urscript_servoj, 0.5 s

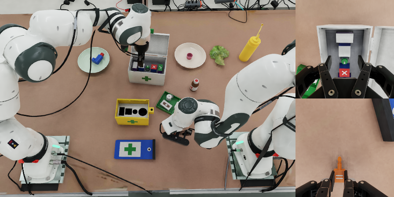R joints 68 6 9 -159 -6 164 -75, 72 -150 29, -1 0 -100, 37 93 0, 21. L joints -37 31 -12 -95 7 125 -134, 454 24 143, -1 0 -100, 99 -14 -1, 64. Camera -231 7 1070, 44 -1 -90, -3 -100 0
servoj([1.1918, 0.1068, 0.1604, -2.7672, -0.1031, 2.8676, -1.3126]) # right
rq_move(193) # right
servoj([-0.6466, 0.5461, -0.2092, -1.6590, 0.1279, 2.1817, -2.3421]) # left
rq_move(71) # left

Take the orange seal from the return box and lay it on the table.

servoj([1.2055, 0.1563, 0.1379, -2.7399, -0.1604, 2.8858, -1.2565]) # right
rq_move(255) # right
rq_move(70) # left
